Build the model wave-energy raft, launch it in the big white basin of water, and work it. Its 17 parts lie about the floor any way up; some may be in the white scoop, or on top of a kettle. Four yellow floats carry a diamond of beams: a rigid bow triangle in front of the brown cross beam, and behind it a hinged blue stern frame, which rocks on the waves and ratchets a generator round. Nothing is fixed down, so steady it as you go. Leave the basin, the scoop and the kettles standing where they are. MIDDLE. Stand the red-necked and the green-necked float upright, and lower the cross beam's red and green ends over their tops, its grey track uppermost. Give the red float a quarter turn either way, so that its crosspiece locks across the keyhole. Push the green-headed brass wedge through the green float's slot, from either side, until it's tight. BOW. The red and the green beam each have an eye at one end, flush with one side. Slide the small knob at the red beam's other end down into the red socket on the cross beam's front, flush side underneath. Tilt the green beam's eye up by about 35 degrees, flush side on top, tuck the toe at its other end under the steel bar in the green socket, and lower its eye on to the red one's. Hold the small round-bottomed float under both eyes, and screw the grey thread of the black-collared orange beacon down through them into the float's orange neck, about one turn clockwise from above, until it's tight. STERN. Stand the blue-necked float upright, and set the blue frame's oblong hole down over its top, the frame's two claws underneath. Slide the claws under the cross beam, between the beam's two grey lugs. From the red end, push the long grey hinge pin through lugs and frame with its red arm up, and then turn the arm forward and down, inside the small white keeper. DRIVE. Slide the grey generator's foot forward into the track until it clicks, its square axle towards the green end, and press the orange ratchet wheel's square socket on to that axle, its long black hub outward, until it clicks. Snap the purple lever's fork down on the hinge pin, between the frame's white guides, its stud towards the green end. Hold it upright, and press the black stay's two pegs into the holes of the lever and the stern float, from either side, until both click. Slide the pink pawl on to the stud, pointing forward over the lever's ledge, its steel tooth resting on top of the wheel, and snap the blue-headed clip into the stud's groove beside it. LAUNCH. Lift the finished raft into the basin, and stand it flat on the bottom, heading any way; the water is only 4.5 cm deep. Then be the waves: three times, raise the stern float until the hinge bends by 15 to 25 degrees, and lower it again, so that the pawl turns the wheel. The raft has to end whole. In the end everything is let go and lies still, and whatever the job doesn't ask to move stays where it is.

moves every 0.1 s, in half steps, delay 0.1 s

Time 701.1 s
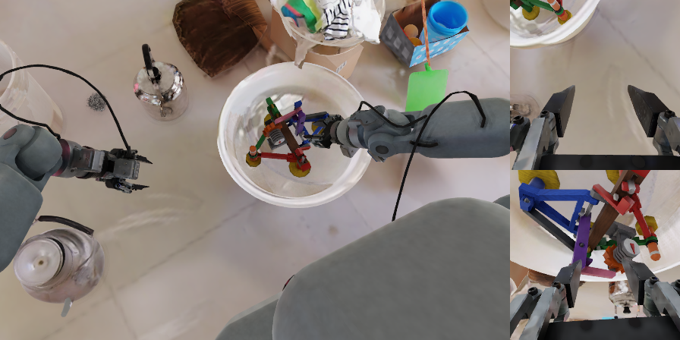C571 R537741364457581539442508419046e641626315 L435723324546588513488521403057e394620231

R518494509499490497500 L526494506506500500500
R518498509500490496500 L525496503506502502500
R517498511500488496500 L528498505506500502500
R519498512500488496500 L532496506
R521498512500488496500 L530496505506502502500
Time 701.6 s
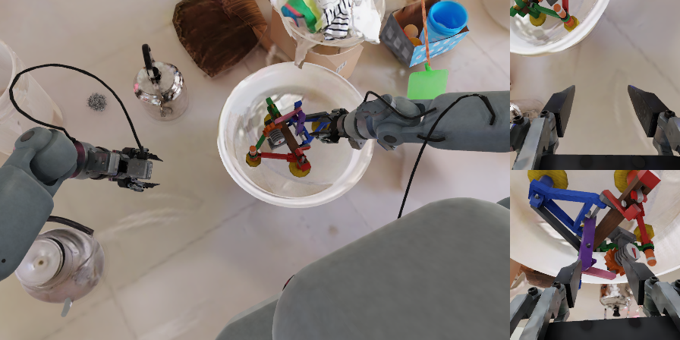C571 R541740366455583533452509413046e644623313 L442722326545588518488525404057e394620229

R519498512498488495500 L529496507506502502500
R517498511500490496500 L529496503504500500500
R516498515500490496500 L526498506506500500500
R517502511498488495500 L528500505
R518502515500488496500 L533500504504502501500
